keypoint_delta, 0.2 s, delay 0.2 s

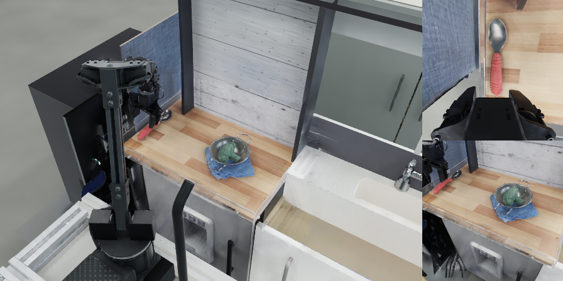R -169 649 799, -16 98 11, 82 19 -53, 47. Camera 708, 0 67 74, 100 0 0

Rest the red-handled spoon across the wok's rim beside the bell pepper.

R500520499514503489485496508
